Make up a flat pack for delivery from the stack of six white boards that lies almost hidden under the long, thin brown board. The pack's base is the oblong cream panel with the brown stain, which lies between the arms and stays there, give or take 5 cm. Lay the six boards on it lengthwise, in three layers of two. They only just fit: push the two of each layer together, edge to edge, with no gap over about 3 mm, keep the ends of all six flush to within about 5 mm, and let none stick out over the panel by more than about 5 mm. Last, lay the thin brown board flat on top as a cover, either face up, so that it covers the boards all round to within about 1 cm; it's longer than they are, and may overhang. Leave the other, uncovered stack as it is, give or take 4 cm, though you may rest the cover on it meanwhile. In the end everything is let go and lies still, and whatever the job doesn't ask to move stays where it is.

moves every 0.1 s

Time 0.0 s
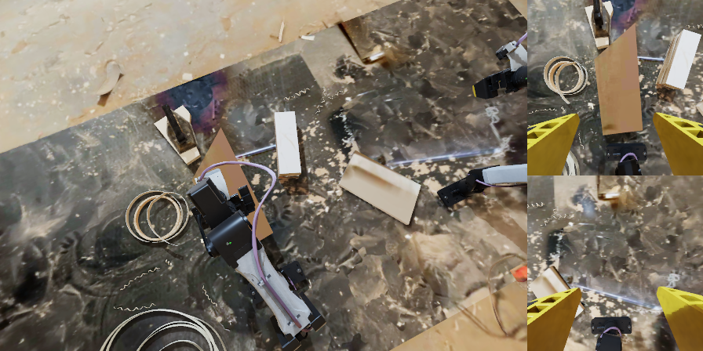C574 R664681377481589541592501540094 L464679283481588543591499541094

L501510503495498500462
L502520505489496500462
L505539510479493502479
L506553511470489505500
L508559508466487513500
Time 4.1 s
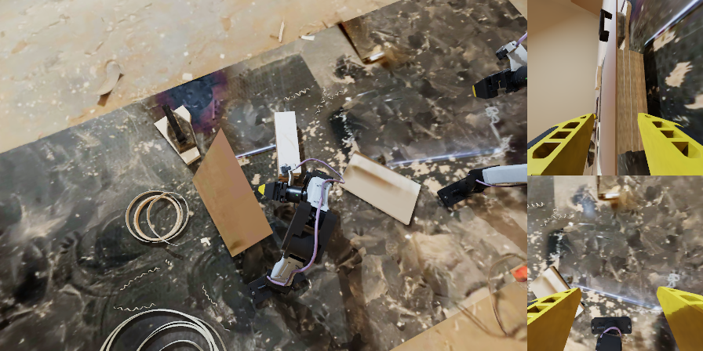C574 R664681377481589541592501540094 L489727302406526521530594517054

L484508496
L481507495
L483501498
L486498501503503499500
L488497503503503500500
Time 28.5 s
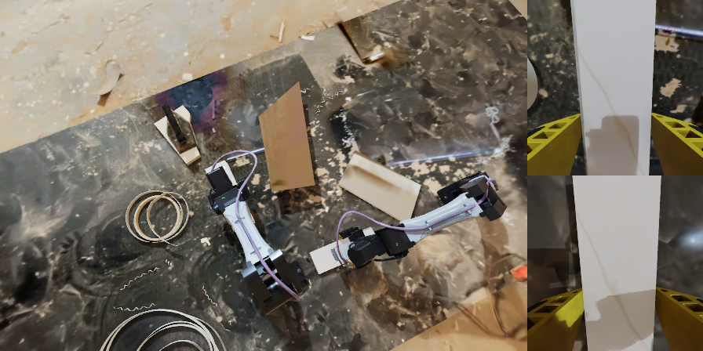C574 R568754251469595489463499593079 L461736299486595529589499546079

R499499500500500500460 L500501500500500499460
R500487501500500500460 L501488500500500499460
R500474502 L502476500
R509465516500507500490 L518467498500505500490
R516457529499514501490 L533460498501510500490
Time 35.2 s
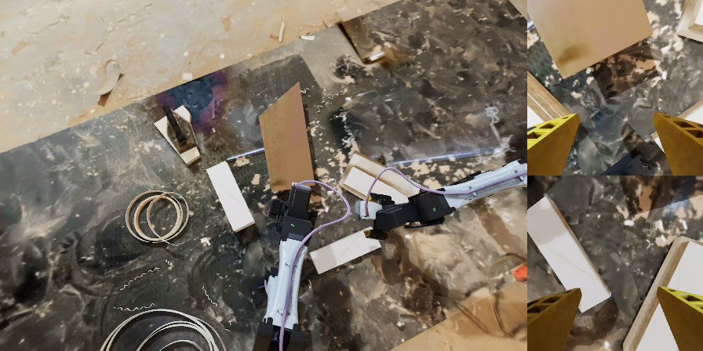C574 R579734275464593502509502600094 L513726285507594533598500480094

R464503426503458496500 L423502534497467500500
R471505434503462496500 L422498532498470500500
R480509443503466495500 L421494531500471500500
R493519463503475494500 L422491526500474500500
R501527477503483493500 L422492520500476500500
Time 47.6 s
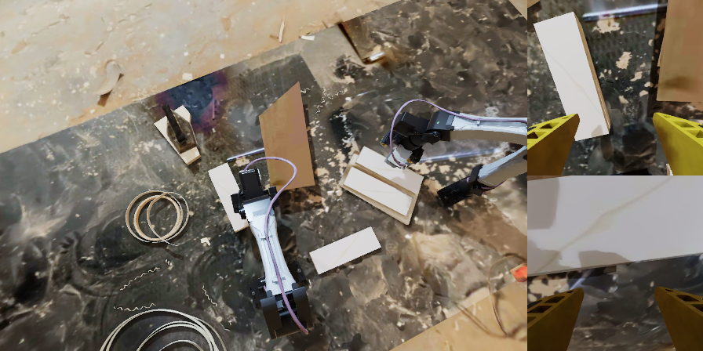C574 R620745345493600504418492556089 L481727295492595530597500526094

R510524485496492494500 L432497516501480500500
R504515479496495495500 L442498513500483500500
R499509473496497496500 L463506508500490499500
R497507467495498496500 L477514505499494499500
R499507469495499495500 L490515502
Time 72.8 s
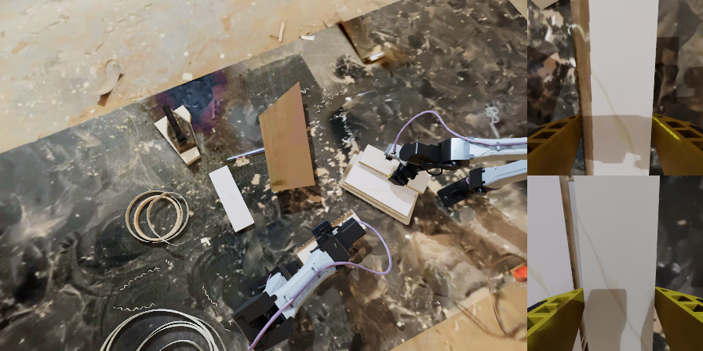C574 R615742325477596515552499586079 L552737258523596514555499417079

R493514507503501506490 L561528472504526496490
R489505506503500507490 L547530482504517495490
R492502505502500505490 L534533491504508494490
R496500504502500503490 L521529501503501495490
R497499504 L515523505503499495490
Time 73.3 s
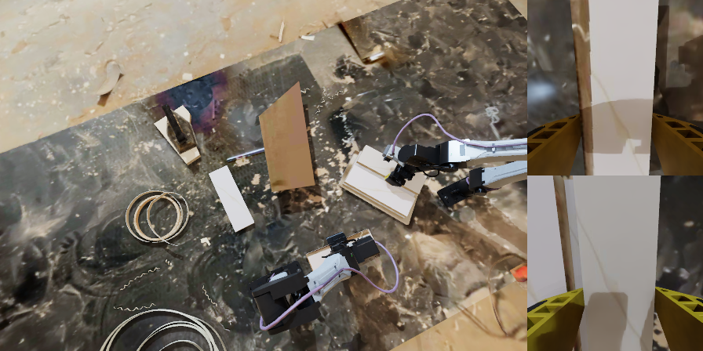C574 R613745326473595516552500586079 L563751250525596508537498407079

R497499504 L515510507503499495490
R497499504 L514503507503499495490
R498499503 L510500505503499496490
R498498503 L508501504502499498490
R498498503 L505501503
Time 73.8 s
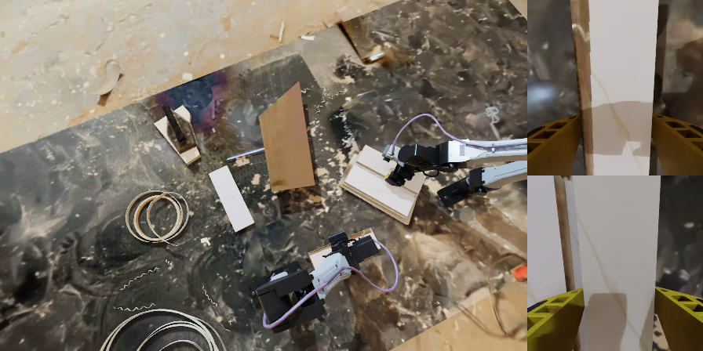C574 R613745326472595516551500586079 L565752251529595510537498407079

R498498503 L505501503
R498498503 L504501503
R498498502 L504500502
R498498501 L503499502
R498498501 L502498502
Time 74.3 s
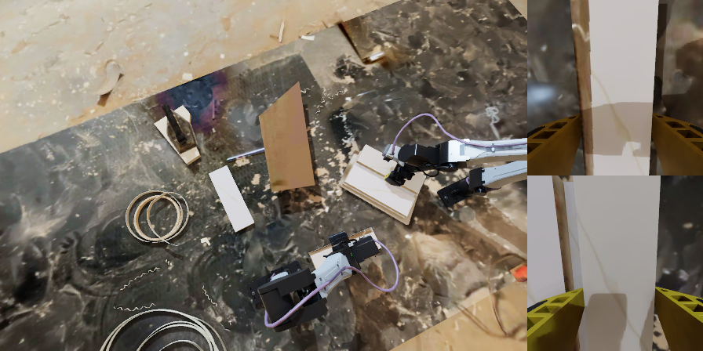C574 R613745326472595516552500586079 L566753251529595510538499407079

R498498501 L502499502
R498498501 L501499501
R499499501 L501499501
R499499501 L502498501
R499499501 L502498501
R498499501 L502498501
R499499501 L502498501
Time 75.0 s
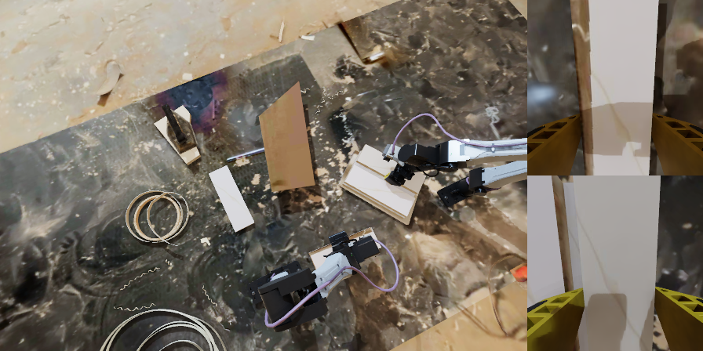C574 R613745327472595517552500586079 L566753252529595511538499407079

L501498501
hold
hold
hold
R500499499499500500514 L499500500500500500517
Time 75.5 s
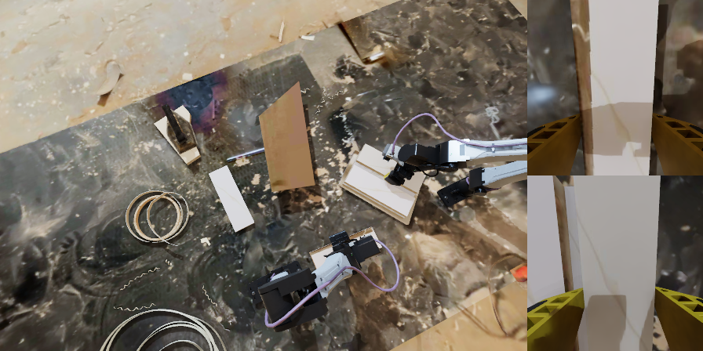C574 R613745327472594518552500586079 L566753252529595511538499407079

R500499499499500500510 L500499500500500500517
R500499499499500500509 L500499500500500500515
R504501497 L498500499
R506491497498500497500 L495489499
R506481497498500497500 L494476500
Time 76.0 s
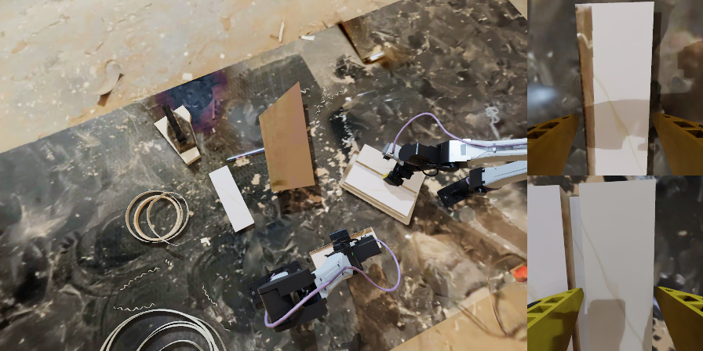C574 R612743328470593518552500586089 L567751252530595511538499407094

R506475499497505497500 L481464512500492501500
R505475502496510498500 L468460523499485501500
R511486505491526496500 L444466534498475503500
R516496508487540494500 L429473537496470505500
R518501510485552493500 L422475535495466506500
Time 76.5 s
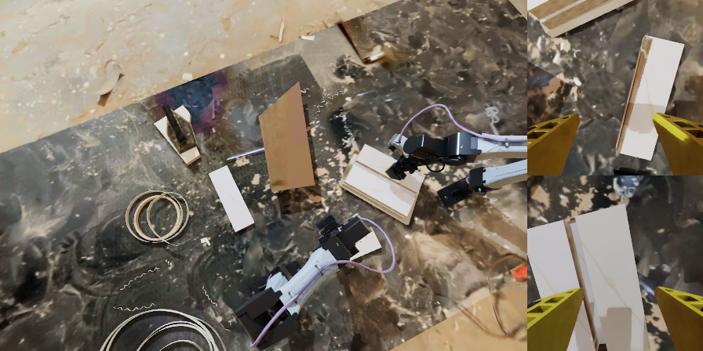C574 R612734330473594519570506571089 L553735267529593523564499423094

R519505512483558493500 L422473532495465505500
R520507512482561492500 L422478529495464504500
R521507512482563492500 L420485528495463503500
R519506509481563493500 L419495527494463502500
R519506506481563494500 L421500528495464502500
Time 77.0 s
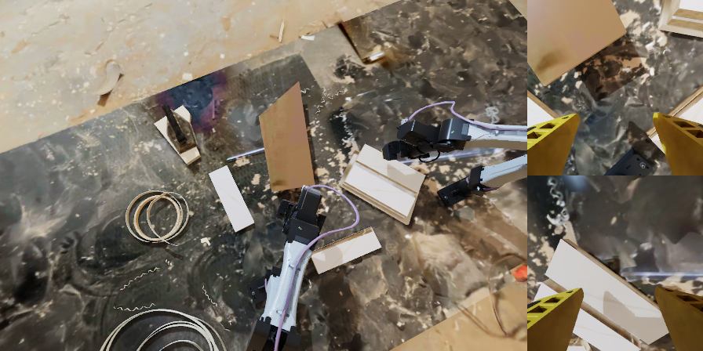C574 R615735339489598516599511505089 L520726283511594534596499471094

R518507502482558494500 L424503529495466501500
R516508499483552494500 L425505530496468500500
R513517496486538494500 L424505529498470500500
R511525496488527494500 L422505529500472500500
R509529494491516495500 L422509524501475500500
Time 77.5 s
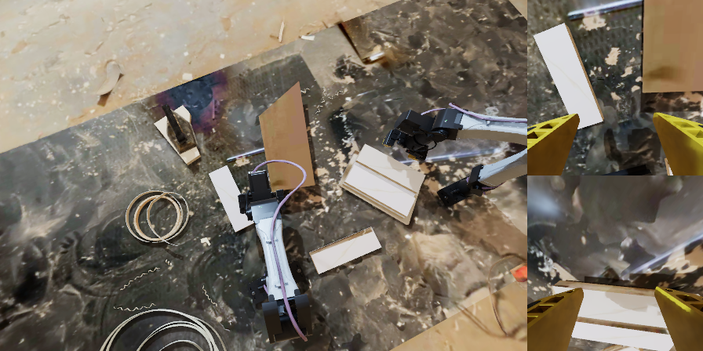C574 R617738343496600507588507454089 L486727294494595531598500520094

R508531492493509495500 L422514520501477500500
R507524491494505496500 L433518514501481500500
R505515492495503496500 L443519511501484500500
R505510492495502496500 L464519509501491500500
R507509492495502495500 L479520507501495500500
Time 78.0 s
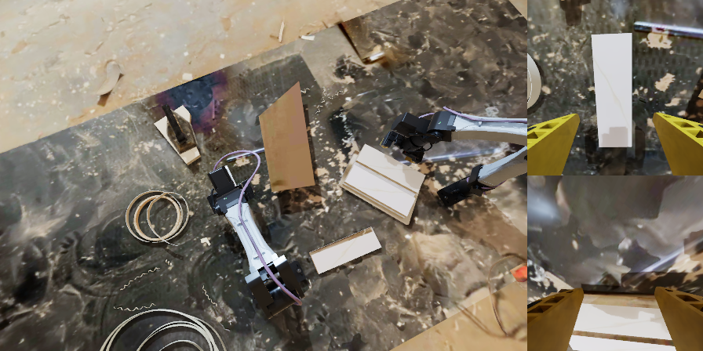C574 R617743343495600506586507450089 L462734298486595528589500545094

R508509491495502495500 L491515505
R508509491495502495500 L497511502
R508508492495501495500 L500510498
R508505493496501496500 L501510496
R506503495498500497500 L502511495497500498500
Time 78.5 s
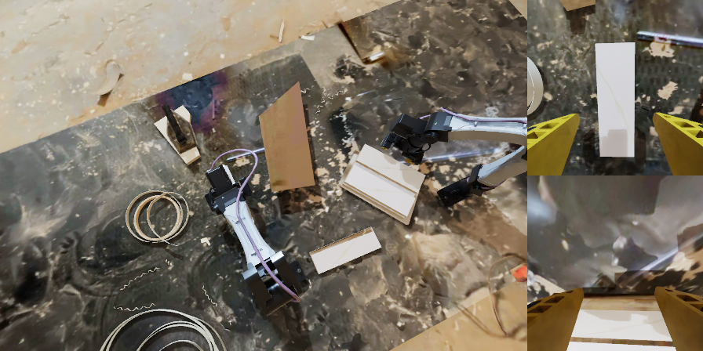C574 R618745342499600502586502448089 L460734300484594531589500545094

R504501497 L502511495497500498500
R502500499 L502510495497500498500
L502508495
L502505497
L502502498
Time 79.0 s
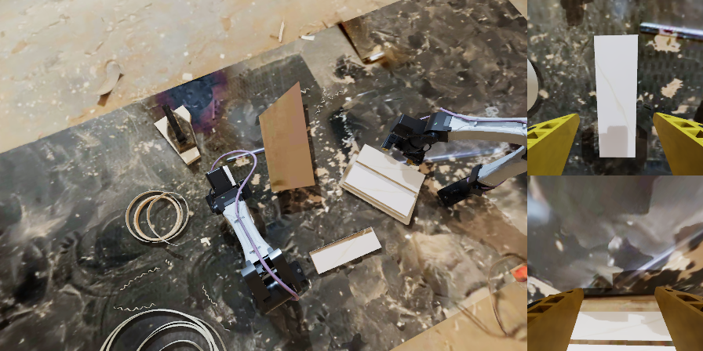C574 R619745341500600501585501448089 L460737299486595528589500546094

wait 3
R497499496
R495499492
R493499488
R491499486
R490499486
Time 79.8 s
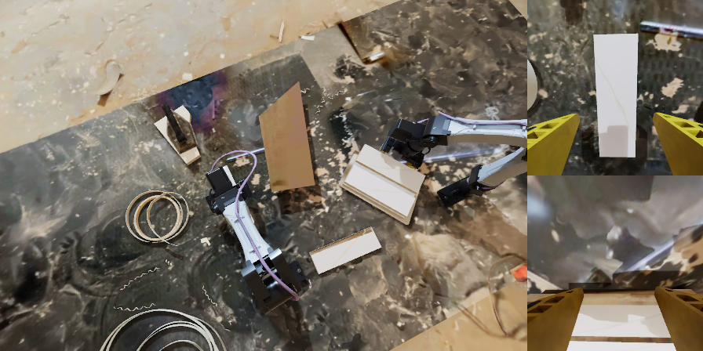C574 R618745338500600501586501449089 L460737299486595528589500546094

R490499486
R489499486
R489499487
R491499491
R492499496
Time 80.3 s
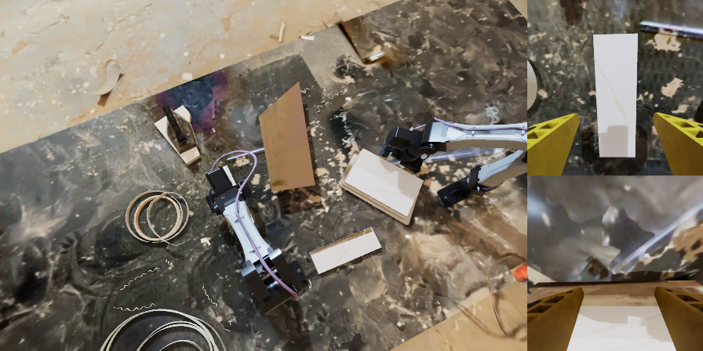C574 R616745334501600502586500448089 L460737299486595528589500546094

R493498498
R493498498
R493498498
R493498499
R493498499
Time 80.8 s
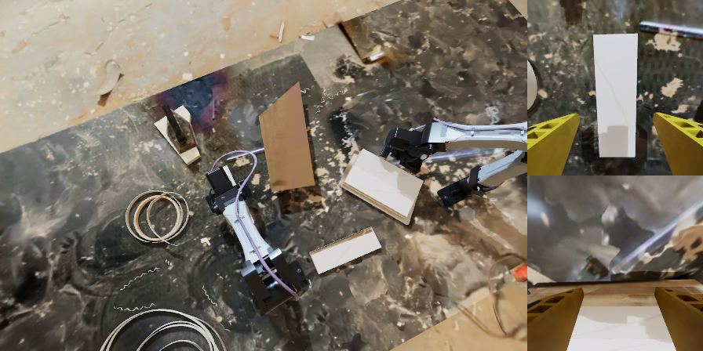C574 R616745333501600502585500448089 L460737299486595528589500546094

R494498499
R495499499
R496499500
R497499500
R498500500
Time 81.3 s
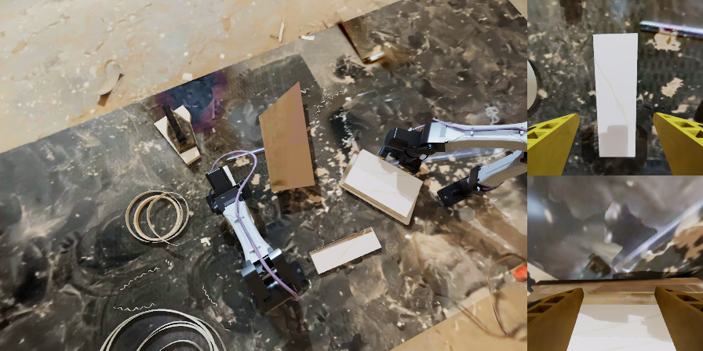C574 R615745333501600502585501448089 L460737299486595528589500546094

hold
hold
R502494506499500501506
R505487511499500500506
R504474508500498500500
R504464502501496500500
